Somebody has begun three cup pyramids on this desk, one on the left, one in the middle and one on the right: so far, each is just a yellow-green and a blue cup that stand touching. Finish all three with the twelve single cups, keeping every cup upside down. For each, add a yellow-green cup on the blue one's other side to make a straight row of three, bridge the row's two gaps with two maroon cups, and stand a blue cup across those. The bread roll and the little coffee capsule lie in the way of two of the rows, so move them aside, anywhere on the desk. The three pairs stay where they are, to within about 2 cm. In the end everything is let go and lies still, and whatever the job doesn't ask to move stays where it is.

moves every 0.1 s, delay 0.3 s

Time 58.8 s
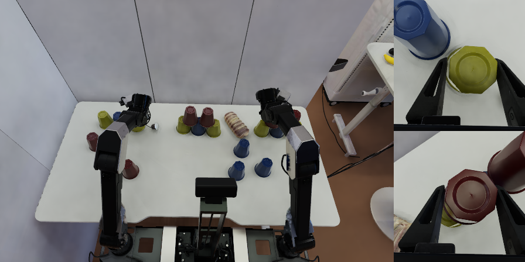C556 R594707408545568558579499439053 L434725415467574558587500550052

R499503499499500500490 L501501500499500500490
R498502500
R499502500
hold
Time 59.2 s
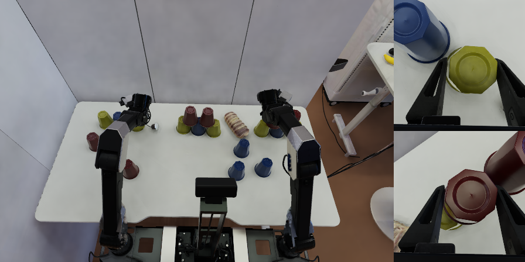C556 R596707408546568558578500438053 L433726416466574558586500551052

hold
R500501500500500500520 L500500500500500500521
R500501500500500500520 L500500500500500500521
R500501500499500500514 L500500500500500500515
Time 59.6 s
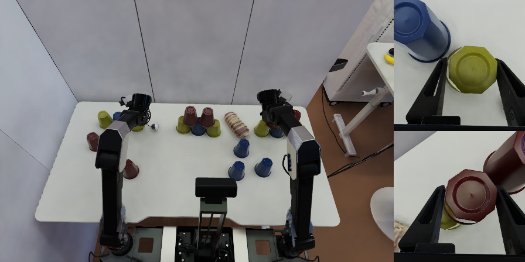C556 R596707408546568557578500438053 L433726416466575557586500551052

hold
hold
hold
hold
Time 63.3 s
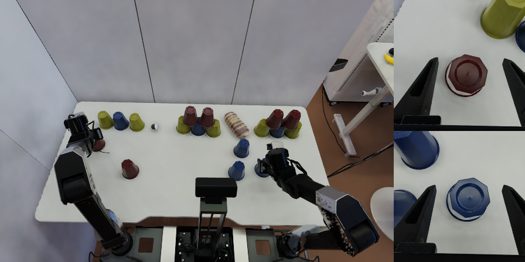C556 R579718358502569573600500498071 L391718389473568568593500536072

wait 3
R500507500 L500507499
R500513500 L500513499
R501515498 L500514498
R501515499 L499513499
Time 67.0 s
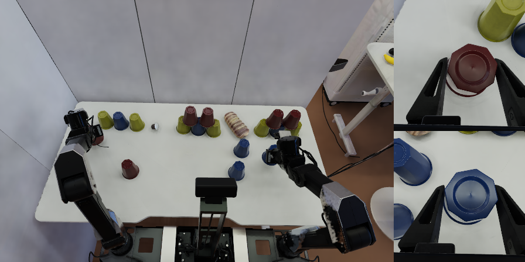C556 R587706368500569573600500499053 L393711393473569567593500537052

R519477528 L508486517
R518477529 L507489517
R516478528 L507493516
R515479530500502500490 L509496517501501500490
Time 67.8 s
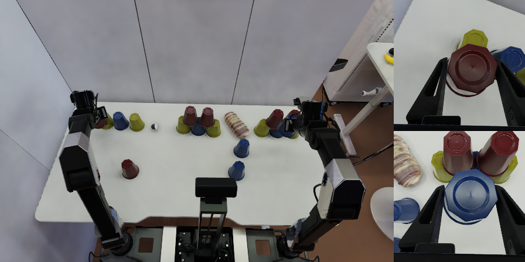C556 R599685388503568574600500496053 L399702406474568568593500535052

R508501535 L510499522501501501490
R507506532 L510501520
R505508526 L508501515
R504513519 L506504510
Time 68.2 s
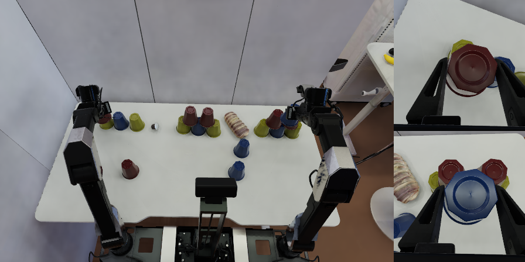C556 R602682400503567574600500496053 L402702413475568568594500535052

R503514513 L504506506
R502514509 L502508504
R502510507 L502508502
R501508506 L502508502
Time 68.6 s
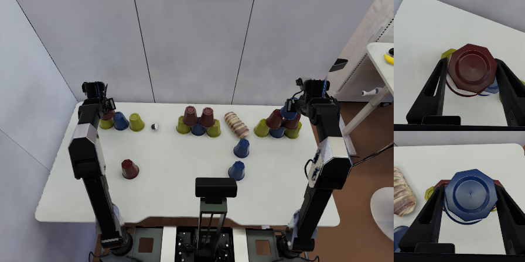C556 R603685406503568573600500495053 L404703417475568569594500534052

R501508505 L502506502
R501508505 L502506502
R500504502 L501503501
R499501500 L501500499500501499490
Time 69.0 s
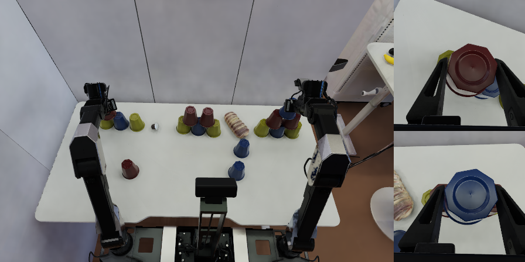C556 R604688408503568573600500495053 L404706417475568569594500534052

hold
hold
hold
hold
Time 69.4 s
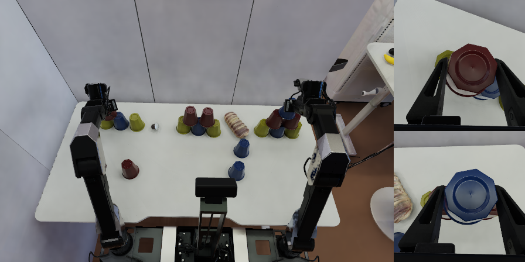C556 R604688408503568573600500495053 L404706418475568569594500534052

R500501500499500500520 L500500500500500500521
R500501500499500500520 L500500500500500500521
R500501501500500500514 L500500500500500500515
hold
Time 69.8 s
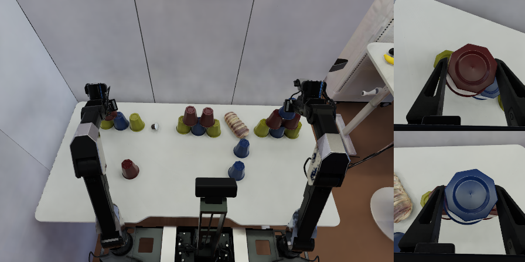C556 R604688408503568573600500495058 L404706418476568569594500534057

hold
hold
hold
R498483500 L501485497
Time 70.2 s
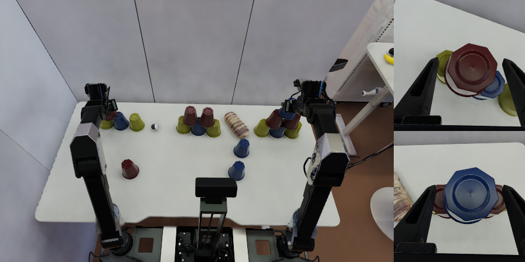C556 R604689408503569573600500495072 L404706418476568569594500534072

R497467499501499500500 L502469495
R485468495505492501500 L508469486502501501500
R474481490507487502500 L513478476503502501500
R468495481505484502500 L517497467
R466493478507483502500 L516506467
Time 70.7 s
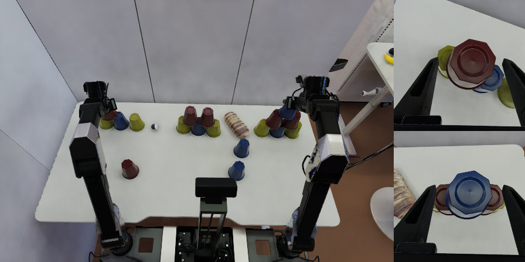C556 R602679407500566575600501499072 L405699415476568569594500533072

R467493476508484502500 L516510467499502500500
R467497476508485502500 L516511467
R470508479507486502500 L516510468
R473516481506487502500 L516510467500502500500
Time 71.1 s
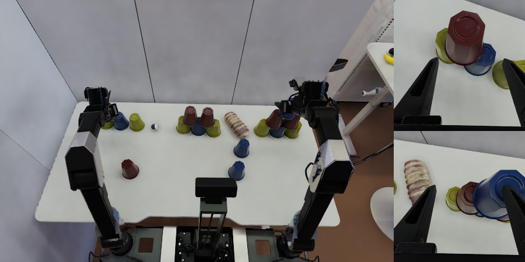C556 R590680402481561577598504521072 L411701403477569569595500531072

R477523482504489502500 L517510467
R478525483504489502500 L516510468
R477526484504489501500 L516510468500502500500
R478526485504490501500 L516510468
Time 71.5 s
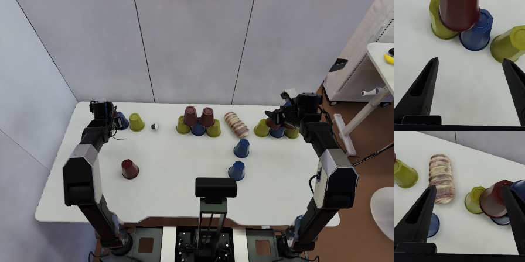C556 R580687396466554577592504538072 L417705391479569569596500529072

R477527486504489502500 L515510468501502500500
R477528486504489502500 L516510468
R478530486503489501500 L516511468500502500500
R478530486503489501500 L516510468
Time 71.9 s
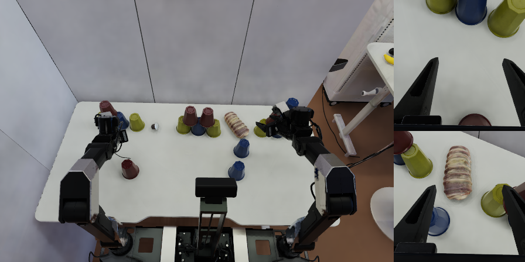C556 R570698390452548574585503553072 L424710377481569570596500527072

R479530487503490501500 L515509470501502501500
R481529488502491501500 L514508473
R485523491500493501500 L511506480500502500500
R487519493500494500500 L509505485
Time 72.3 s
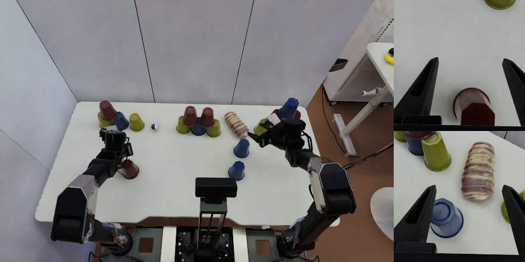C556 R563707385442542570577501564072 L429714366482569570597500525072

R489516494501495500500 L506504488
R490515494501495500500 L505504489501501500500
R492513496500496500500 L504503491
R494510497500497500500 L504502493
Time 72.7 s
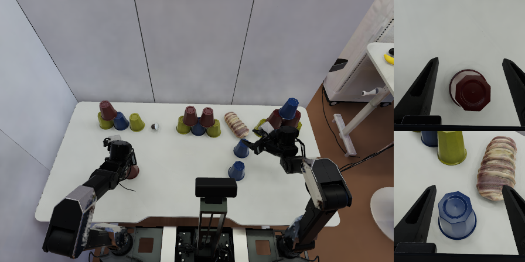C556 R558713383436540566572500569072 L433716360483569571597500523072

R494508497500497500500 L504502494
R494508497500497500500 L503502494
R495507497 L502501495
R498504499 L501500497
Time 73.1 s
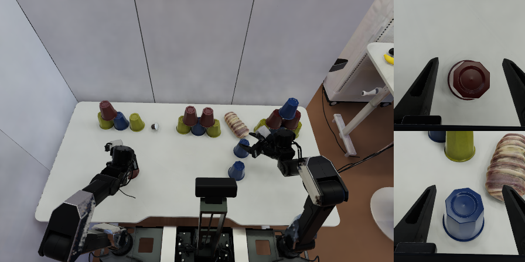C556 R557716382434540564570500572072 L434717357483569571597500523072

R501501501500500500500 L501500499
R501499501
R501500501
hold
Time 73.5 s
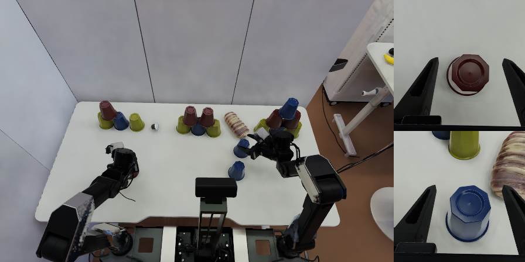C556 R556718381433540563568500573072 L434718356483569571597500523072

hold
R500507501 L500507500
R500513501 L500513500
R500516500 L500514499
R500516500 L500513499
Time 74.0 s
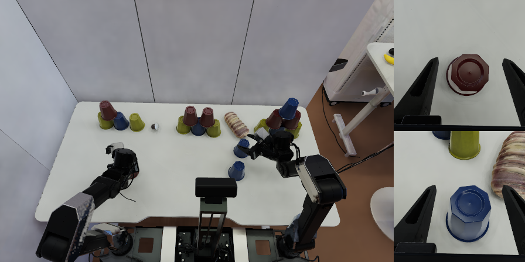C556 R556718381433539563568499573072 L435718356483568572597499523072

R500512500 L500511499
R501512500 L500510499
R501511500 L500509499
R500510500 L500509500
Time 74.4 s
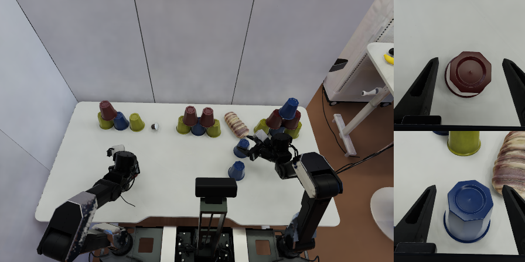C556 R556722381433539563568500573072 L435722356484567572597499523072

R501509500 L500508500
R500505500 L499505500
R500502500 L499501500
hold
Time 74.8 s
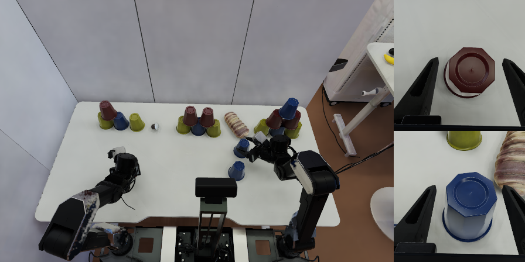C556 R556725381433539563568500573072 L435725356484567572597499523072

hold
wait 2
R500499500500501500468 L500500500499501500468
R500500500500501500468 L500500500499501500468
R500500500500500500481 L500500500500500500481
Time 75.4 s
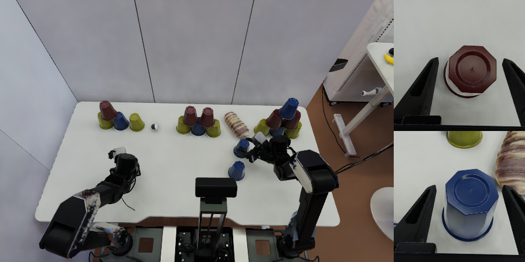C556 R556726381433539563568500573065 L435726355484568571597500523066

R500500500500500500488 L500499501501500500488
R501500500500500500488 L500499501500500500488
R500500500500500500488 L500499501500500500488
hold
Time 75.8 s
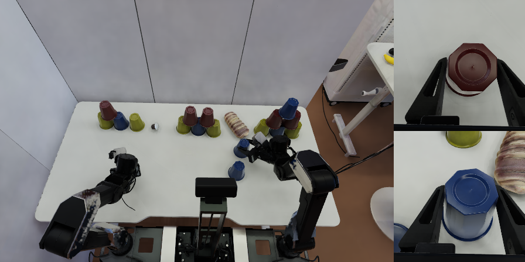C556 R556726381433539563569500573053 L435726355484569571598500522053

hold
R499486501 L499484505501499500490
R497471502 L498469510501498500490
R490461507501501501490 L497469520502497499490
R483456511504502501490 L496478525502496499490
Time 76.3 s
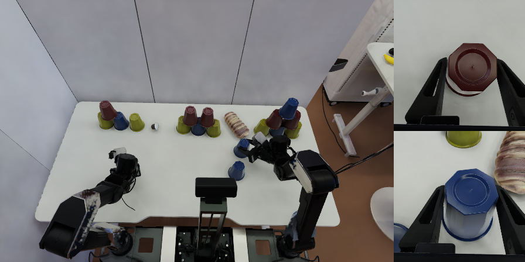C556 R556725381433542562569502573053 L435724356483570569598501522053

R479462510503501501490 L495488523500495500490
R477465509502500500490 L495492523499495500490
R476466511502501500490 L495491525500495500490
R475466511 L495491525501495500490
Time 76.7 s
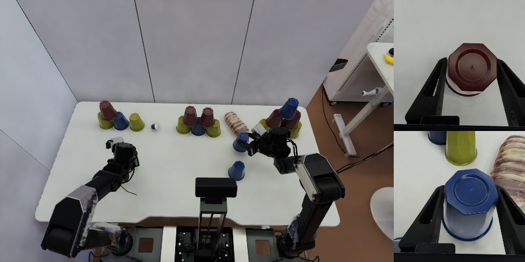C556 R552713385435541564571501571053 L434716363481569570597500526053

R474467510501501501490 L495492525501495500490
R475467511 L494491525500495500490
R475468511501501501490 L494492524500496500490
R475470512 L494491524500495500490
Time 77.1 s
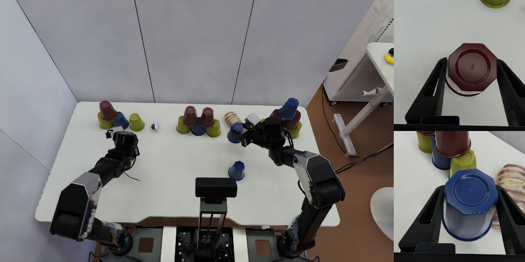C556 R544702390438541567573500568053 L432713372477568569595500532053

R474472512501501500490 L494491524500495500490
R475473512 L495491525500496500490
R472481513500501500490 L494490529500495500490
R470488515500502500490 L493488533501493500490
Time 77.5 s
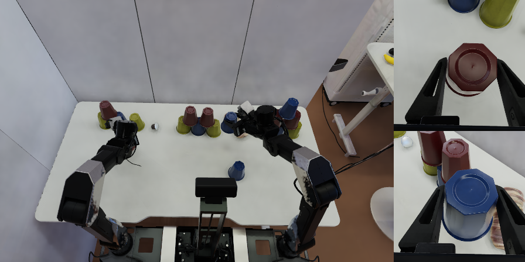C556 R536690394439540569575499566053 L430709381473569568593500537053

R466497516499502500490 L492487537501493500490
R465503517499502500490 L492488537500493500490
R465506517499502500490 L492490538500493500490
R465508517498502500490 L492493538501493500490
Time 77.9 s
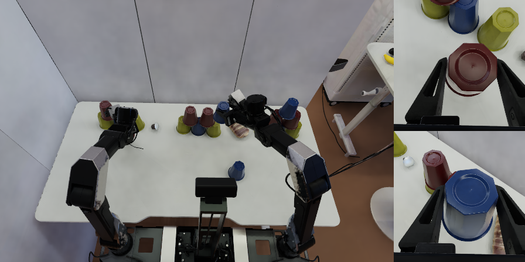C556 R527682400442538572577499563053 L428705392468569565590500544053

R467508516498502499490 L492497536501493500490
R470509514 L493499531500494500490
R475510512499501500490 L494500526500496500490
R485509508 L496500515
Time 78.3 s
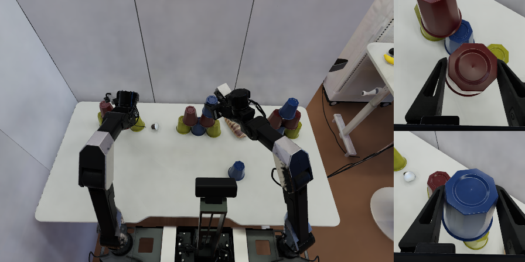C556 R516681406445539574580499560053 L425702406462568562585500552053

R489513505 L496503510501497500490
R492514504 L496507508501497500490
R492512503 L496507509
R493511502 L496509508500498500490
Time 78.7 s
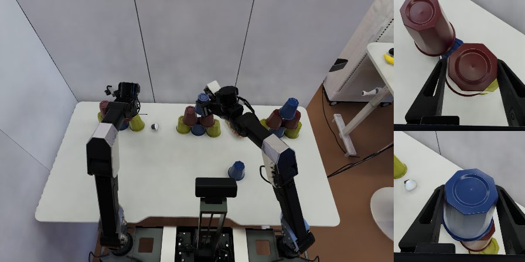C556 R510684409446539574581499559053 L424703413460568561583500556053

R494510502499501500490 L496508506500497500490
R495509502 L497506506
R495508502 L497504506
R497504501 L499502503
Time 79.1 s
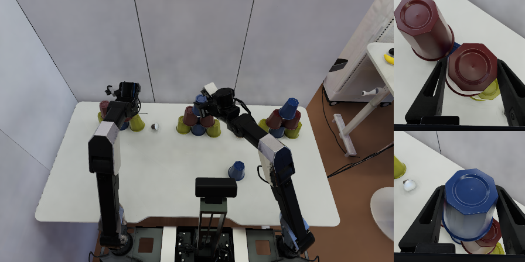C556 R508687410446539575581500559053 L423706415458568560582500558053

R500502500 L501501500500501500490
hold
R500502499
R500502499
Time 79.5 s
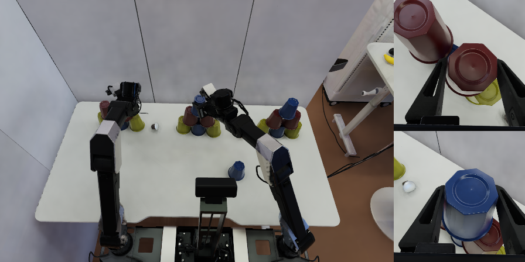C556 R507687411446538575581500558053 L423707416458568560582499558053

hold
R500502500499500499520 L500501500499500500520
R500501500500500499520 L500501500499500500520
R500502500500500500514 L500500500500500500514
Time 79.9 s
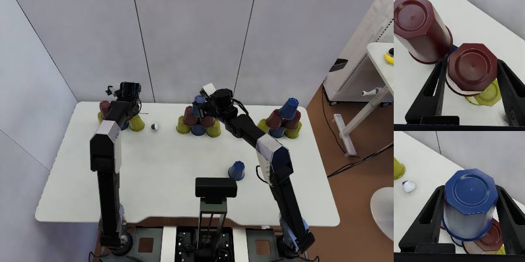C556 R507687411446538575581500558053 L423707416458568560582500558053

hold
hold
hold
hold
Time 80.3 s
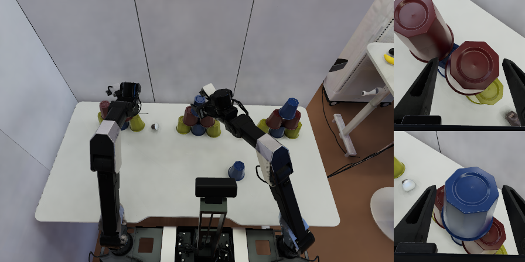C556 R507689411447540575581500558071 L423707416458568559582500558072

R500496500 L503485500
R500493500 L504470498500501500500
R499494500 L504473500
R499493501 L513481493503504500500
R499494501 L524488485501507500500
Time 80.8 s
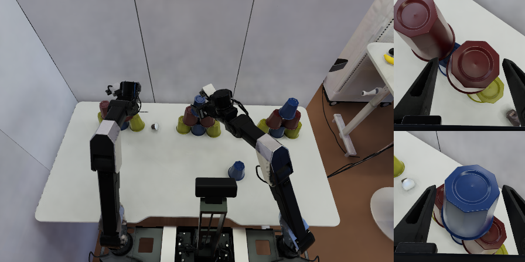C556 R507688411447540575581500558071 L423703415458570558582502558072

R499492501 L532496479500509500500
R500492500 L533496479501510500500
R501491501 L532503478500510500500
R503490501 L532506479500510500500
